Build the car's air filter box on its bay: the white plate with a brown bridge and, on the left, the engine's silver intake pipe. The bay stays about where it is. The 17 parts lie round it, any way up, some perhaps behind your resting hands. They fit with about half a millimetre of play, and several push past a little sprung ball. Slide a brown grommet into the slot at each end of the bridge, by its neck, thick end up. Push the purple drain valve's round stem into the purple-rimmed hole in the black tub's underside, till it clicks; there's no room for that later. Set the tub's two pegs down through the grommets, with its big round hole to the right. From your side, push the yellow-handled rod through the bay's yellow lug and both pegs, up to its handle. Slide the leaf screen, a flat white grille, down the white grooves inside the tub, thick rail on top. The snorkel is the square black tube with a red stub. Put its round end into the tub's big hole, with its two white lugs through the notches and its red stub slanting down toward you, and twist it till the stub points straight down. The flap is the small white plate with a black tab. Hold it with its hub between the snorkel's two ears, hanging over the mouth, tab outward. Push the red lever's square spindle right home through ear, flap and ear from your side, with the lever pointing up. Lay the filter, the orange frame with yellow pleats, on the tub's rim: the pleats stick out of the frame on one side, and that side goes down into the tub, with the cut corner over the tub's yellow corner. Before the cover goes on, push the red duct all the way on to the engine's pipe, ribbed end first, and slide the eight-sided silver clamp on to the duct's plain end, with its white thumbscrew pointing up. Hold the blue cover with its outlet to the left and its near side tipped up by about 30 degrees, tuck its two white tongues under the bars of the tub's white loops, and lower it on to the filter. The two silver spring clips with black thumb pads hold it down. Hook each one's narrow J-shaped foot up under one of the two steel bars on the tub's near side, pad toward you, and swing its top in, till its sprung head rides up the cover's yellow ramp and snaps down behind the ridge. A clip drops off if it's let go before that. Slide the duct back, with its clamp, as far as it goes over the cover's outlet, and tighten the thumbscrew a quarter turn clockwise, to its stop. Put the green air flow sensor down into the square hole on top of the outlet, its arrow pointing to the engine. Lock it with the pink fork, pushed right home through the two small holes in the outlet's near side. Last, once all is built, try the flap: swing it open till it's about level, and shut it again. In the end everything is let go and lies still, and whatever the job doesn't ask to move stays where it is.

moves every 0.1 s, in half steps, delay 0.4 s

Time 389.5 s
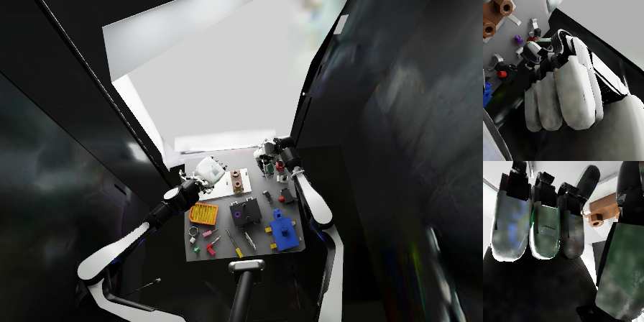C564 R523778367461566436527441424022 L469756355544590500551475582042

R495514496510496477500 L442490493486476495500
R493512498513494480500 L441490492485478496500
R491510502520494477500 L430488487481476494500
R496506501514492482500 L454488492488482494500
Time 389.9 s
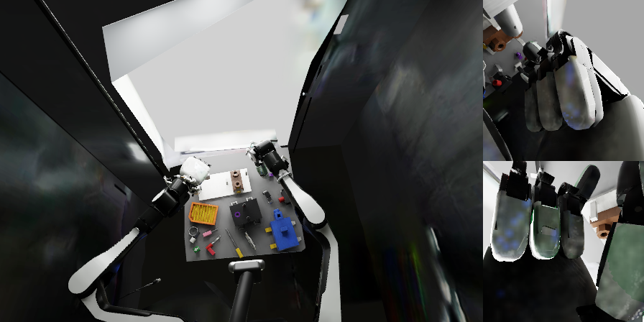C564 R520779368475579444511445417022 L456754352545589499533484593042

R501508502514492485500 L447488493486480491500
R508508507522496483500 L439488486479480488500
R508510507528492481500 L431482485478476484500
R504510502525488483500 L434480485481478482500
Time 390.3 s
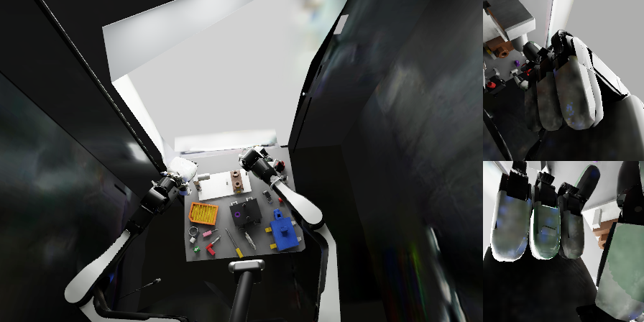C564 R519781369488587453505453412022 L446752350547588496520494598042

R500508500518490487500 L446486488486484485500
R501510502522490489500 L472494496494490492500
R502512503527488489500 L492500499
R504516502530484490500
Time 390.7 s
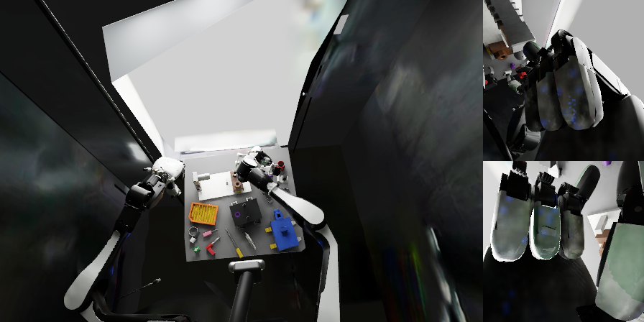C564 R519783370498594467504467406022 L436749348555583491508506600042

R504518502531484491500
R507520502521488492500
R508520501511494492500
R504518502506500495500
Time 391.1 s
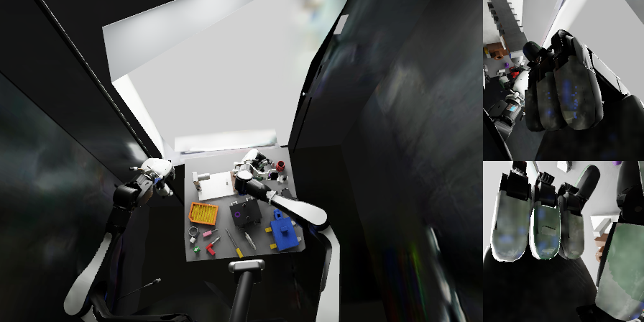C564 R519785371506599484509484402022 L429748346559580491502510600042

R501516502505500496500
R498516501505498496500
R498518501505498496500
R500512500
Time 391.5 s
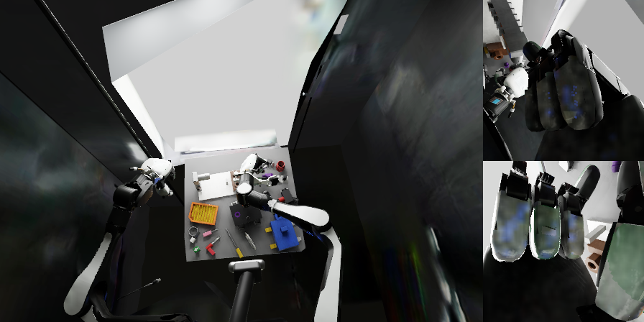C564 R520788372511599498514496401022 L430748346560580491501510600042

R497504500
R496496501
R498496501
hold
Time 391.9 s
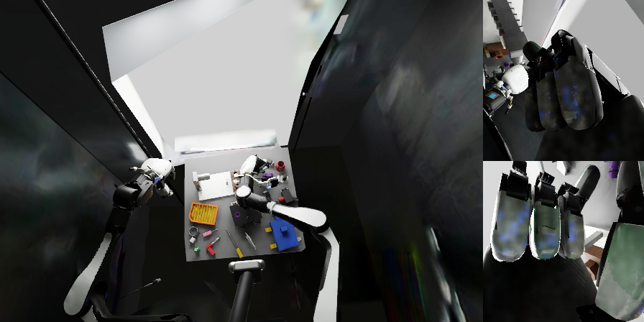C564 R520791372513599501514499401022 L430748346560580491501510600042

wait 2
R511506504503498500500
R522512509502494499500
R529516508500494497500
R524512505
R518508504
R515508504
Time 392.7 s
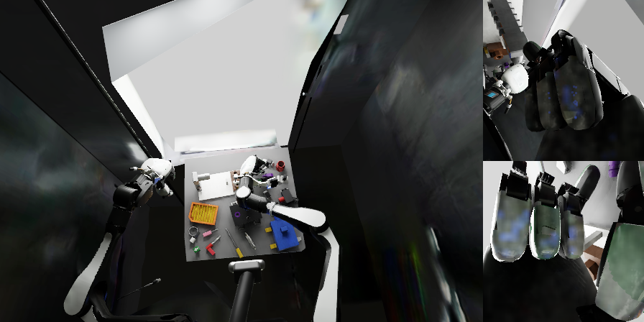C564 R520792373513599503517501401022 L430748346560580491501510600043

R515508504
R518510504
R518508504
R508506501
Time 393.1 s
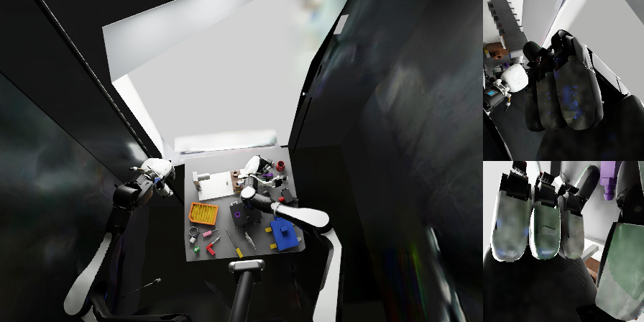C564 R524794374514599503518500402022 L430748346560580491501510600043

R503502500
R502502499500502500480
R502504499500502500480
R502502499500500500490
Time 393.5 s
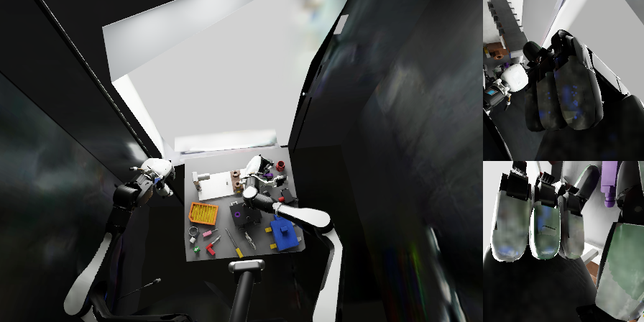C564 R526794375514599503518501402022 L430748346560580491501510600043

R502502499500500500492
R502502499500500500492
R500504497498500501492
R500504497
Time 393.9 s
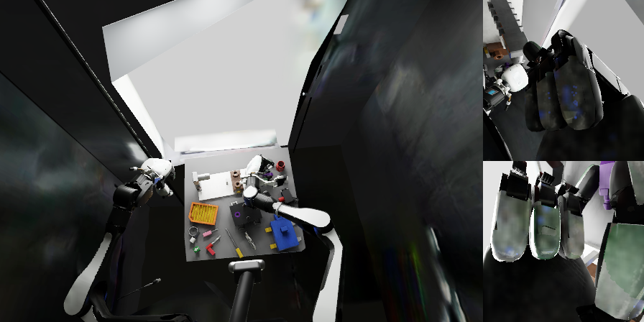C564 R526794375514599503517501402012 L430748346560580491501510600043

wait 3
R499486498502498503492 L528490497499506506500
R494468499505496506492 L557482492499510508500
R496466501505496506492 L567480492500512507500
R500472497510494510492 L573478490498516511500
R504484489511490514492 L572476489495514514500
R508490484508488511492 L567476489497514512500
R508488481508488511492 L574474489497516512480
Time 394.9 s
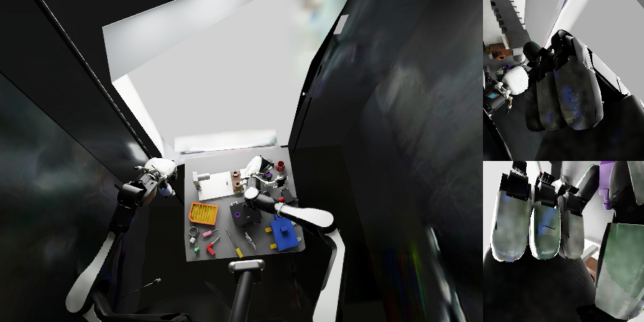C564 R525793374511599504520501402012 L434747346557582490503511599043

R503482480511486514492 L576474488495514514480
R500480483511486514492 L570476490497512512486
R499480476511484512492 L574474492497514512500
R497480467511482512492 L574472492495514514500
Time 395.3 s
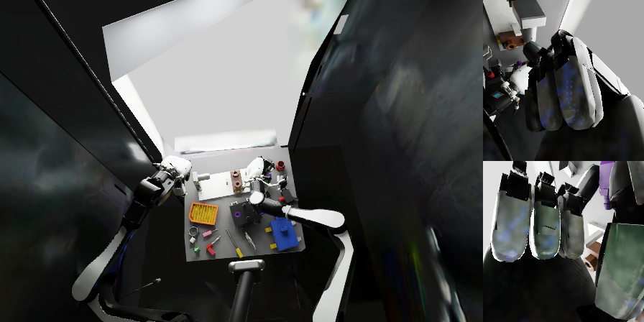C564 R524789371498599511525511404012 L447742343549586483510514598041

R497484470509484508492 L565476493496512511500
R497482467510482503492 L568476494497512512500
R492478463511480502492 L571474491495512514500
R491482462511482502492 L567476492495512514500
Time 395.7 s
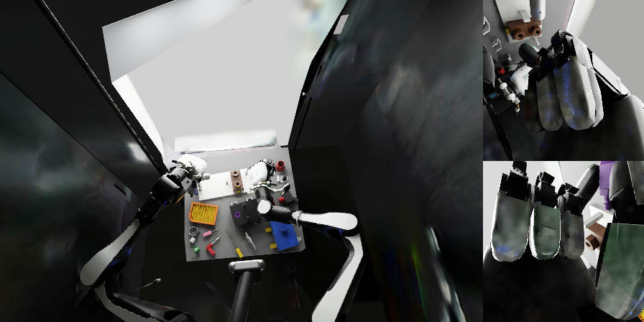C564 R522786366485597517534521408012 L460738341540589476516519597027

R491482464512482496492 L574476489497514512500
R489478466513480490492 L578478486495514514500
R486478468511482492492 L572480486495514514500
R484478469514482489492 L575488483493516518500
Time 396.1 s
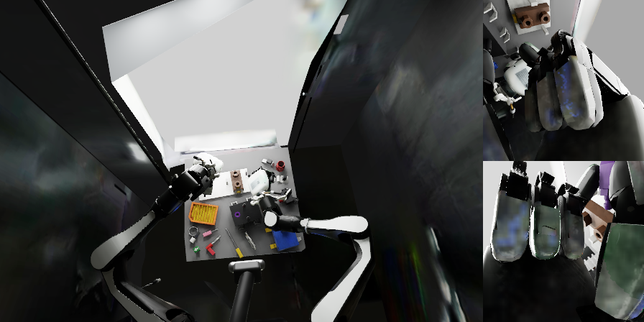C564 R520784360481596520543527414012 L470734340532590472520523595027

R484476469518482487492 L577498479488520521500
R486482475513486490492 L566500481492518519500
R479482473514486489492 L559512475492518519500
R474476469518482484492 L557522472490520523500
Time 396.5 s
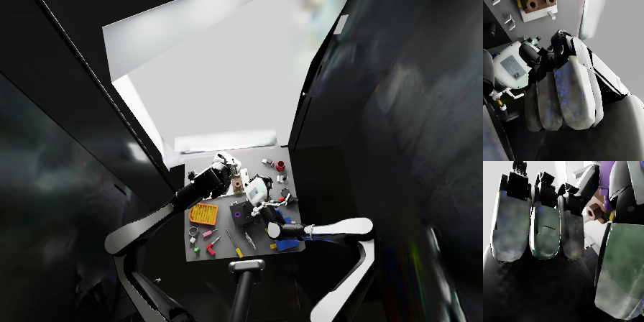C564 R518779353484595527556531423012 L484730338520592466525528593027

R470474467521482482492 L537516479494514515500
R470474467521484482492 L517504492499506506500
R474474472521486482492 L506496498
R476472475523488480492
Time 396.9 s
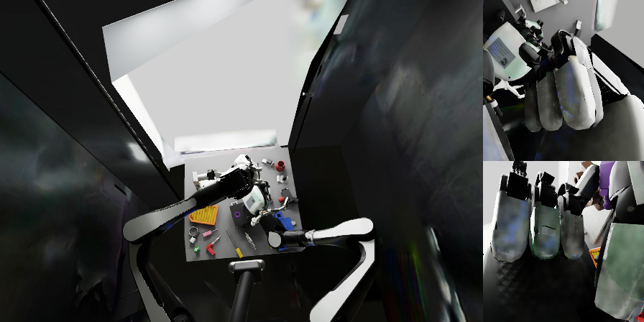C564 R515775348490593536567533433012 L495732334503591459532538587027

R479472478523490480492
R479474478524492482492
R477474480524492482492
R477474480523494480492
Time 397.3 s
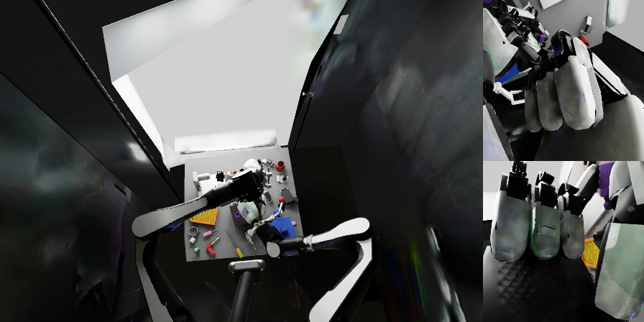C564 R512770343499588548577532444012 L498733332499591458534539585027

R481474484524496479492
R483476488526498481492
R483478488524498479492
R482480486524500479492
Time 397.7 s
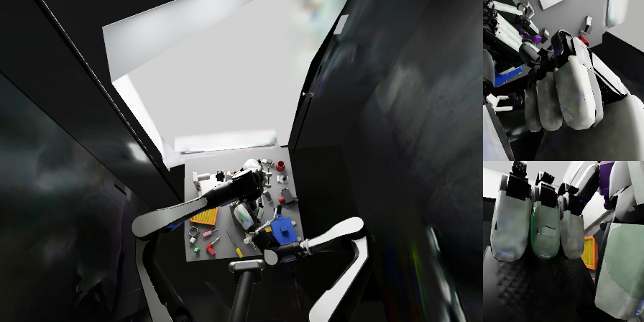C564 R509764340509577563584528453012 L498733332499591458534539586027

R482478486524500479492
R481480484523500480492
R482480486524502482492
R483480488526504481492
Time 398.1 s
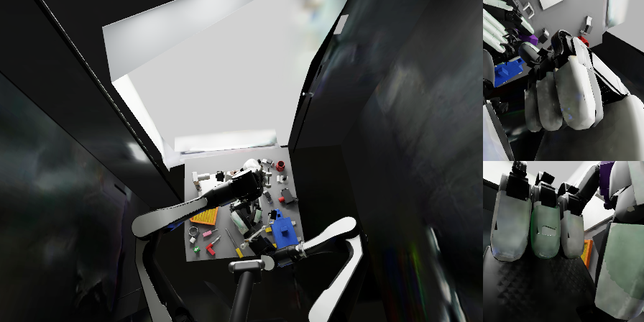C564 R507759338520562576589521459012 L498733332499591458534539586027

R482480486524504479492
R482480486523504480492
R478466484524504485492
R475458484524504489492
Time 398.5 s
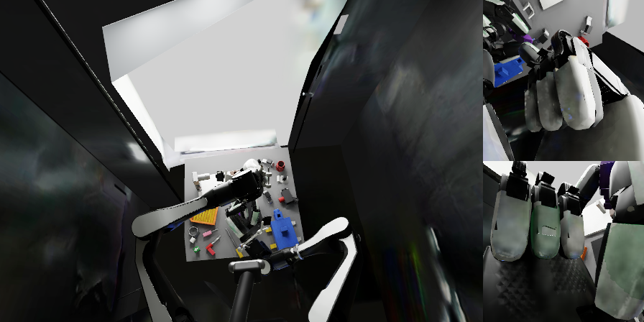C564 R504754335531541586591513461012 L498733332499591458534539586027

R480468487516500495492
R484472485507496502492
R488472484502496506492
R488470484500496507492
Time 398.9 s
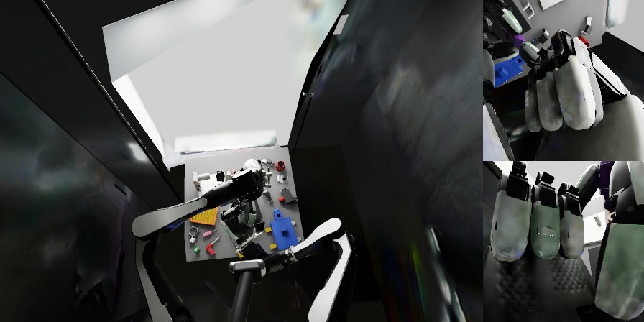C564 R501748333539522590591507459012 L498733332499591458534539585027

R492474486500496507492
R493480488501496504492
R496482491501496504492
R494482492
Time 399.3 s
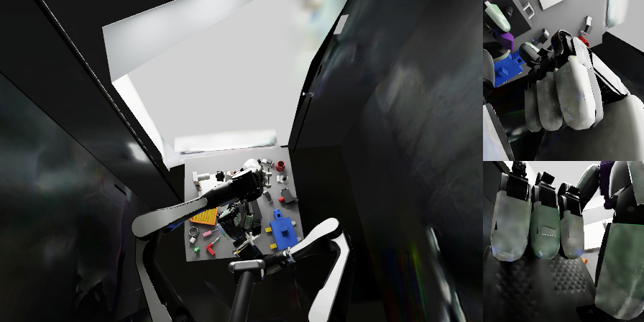C564 R498743330536520591592510462012 L498733332499591458534539585027

R494482492501498504492
R495486494
R498494497
R499500498
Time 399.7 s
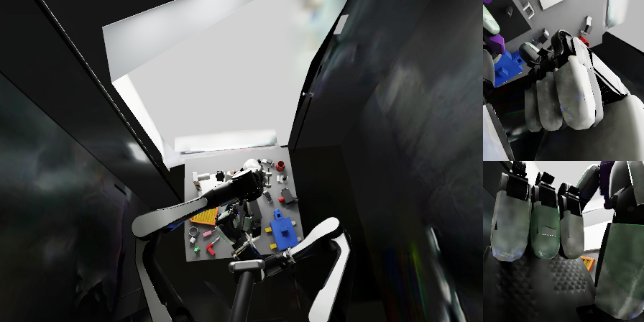C564 R497741328533522592592512464012 L498733332499591458534539585027

hold
hold
hold
hold
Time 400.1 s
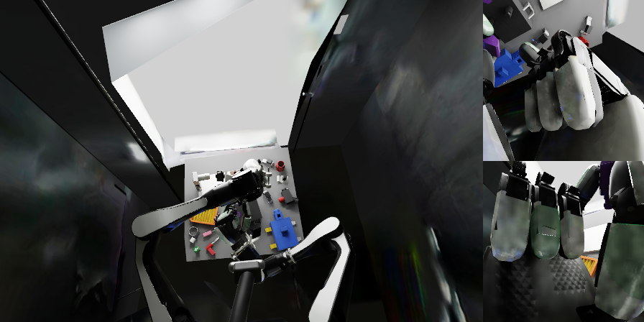C564 R496739327532522592592513464012 L498733332499591458534539585027

L498510494493492500500
L497520490487484500500
L494522489491486502500
L494522492496494501500
L495516494
L498516494
L498516494
L500516493
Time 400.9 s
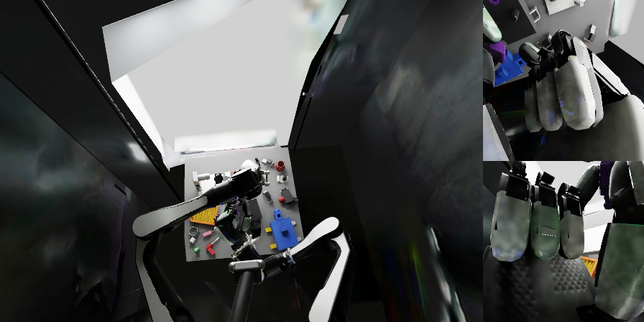C564 R496739327533522592592513464012 L497735330502589454527544586027

L501512494
L502504499
L503498500
L503498500502500499475
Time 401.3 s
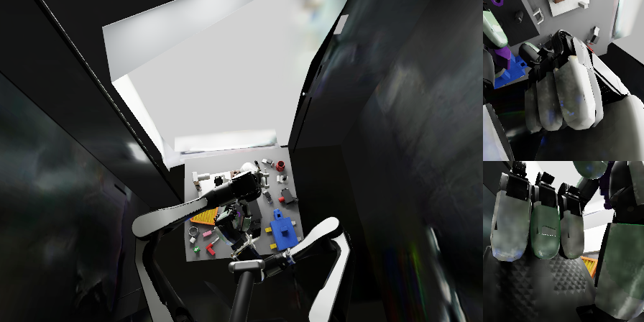C564 R496739327533522592592513464012 L497738329502589454527544586027

L503500500502500499475
L501502502500500500487
L501500502502502499492
L501500502502502499492
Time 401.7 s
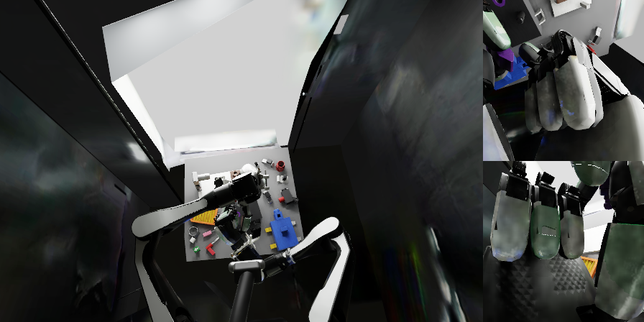C564 R496739327533522592592514464012 L497739329502588453527544586016

L501500502502500499492
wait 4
R499500498500498500527
R499500498500498500527
R500500500500500500520
R501502502499502498513
R502504503499502498509
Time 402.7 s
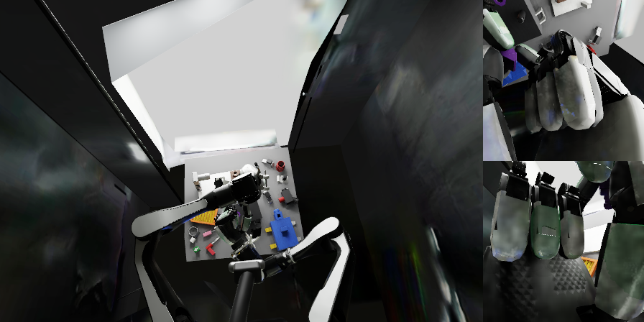C564 R496739328533522592592513464013 L497739329503589454527544586012

R502504503499500498507
R502504503499500498505
R504504502497502500505
R504504502497502500505
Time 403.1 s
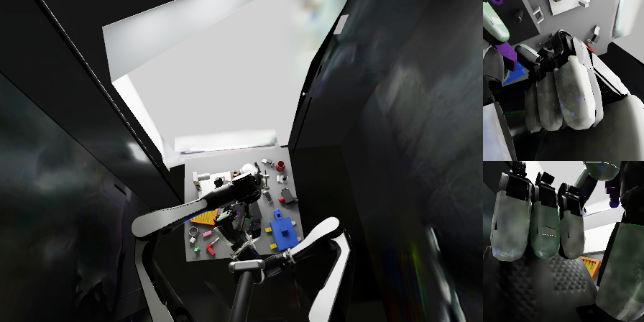C564 R496739327532521592593514465027 L497739329503589455527543586012

R499506488497502500505
R496506478
R491508474
R492510483
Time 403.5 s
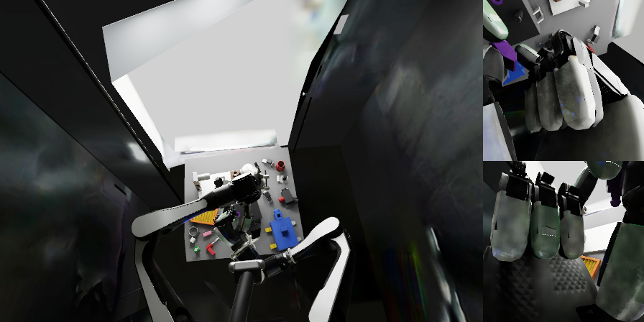C564 R496739327531521593593513466029 L497739329503589455527543586012

R496506488
R498502487
R498502487
R496502485
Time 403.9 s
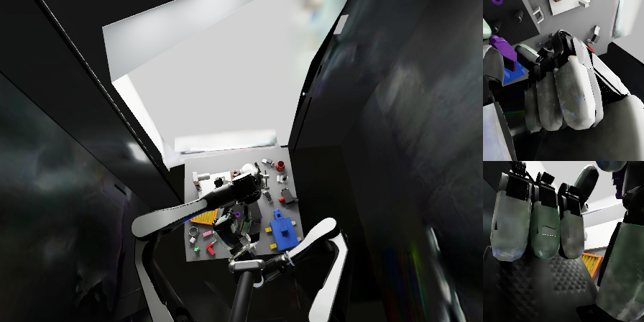C564 R495739323532522592593513465029 L497739329503589455527543586012

R498502487
R497502490
R500502497
R501502502
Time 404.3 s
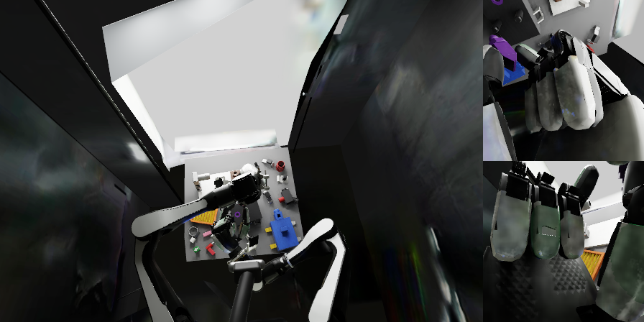C564 R493738320532521592593513465029 L497739329503589455527543586012

R504502505
R504504505
R502504503
R502504503
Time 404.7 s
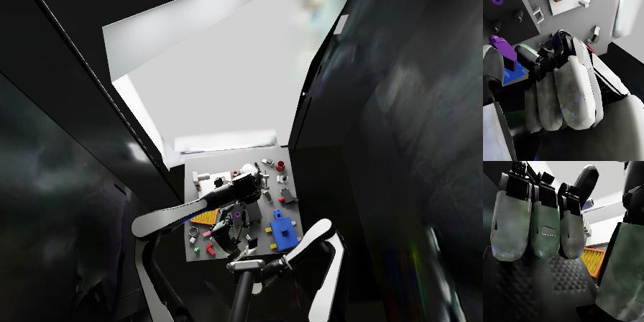C564 R493738319531522592593514465029 L497739329503589455527543586012

R502504503
R502504503
R502504503
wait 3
R496482501501492494500
R490464497503482488500
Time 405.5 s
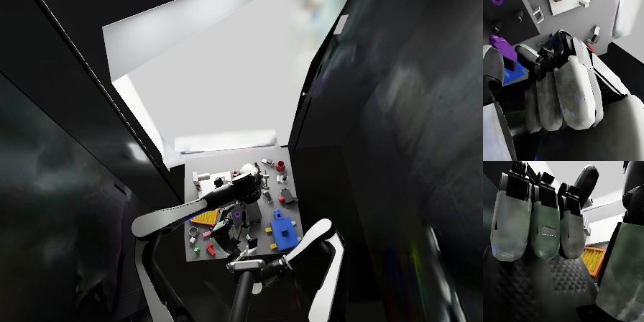C564 R493738319532522592593513465029 L497739329503589455527543586012

R488466494506476481500
R487480492505476476500
R488500491501478472500
R492510489500478470500
R494512489500478470500
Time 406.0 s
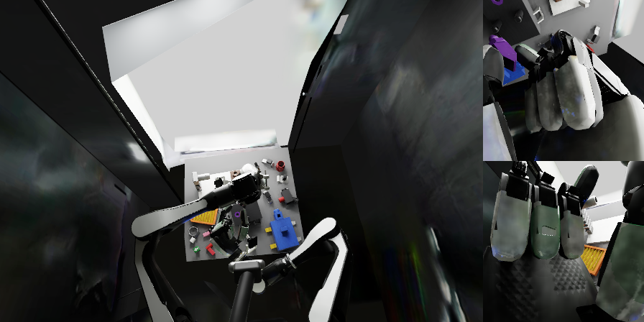C564 R491735318526520595596508472029 L497739329503589455527543586012

R496512488501478469500
R499514488503480470500
R500516487501480472500
R504520485500480470540
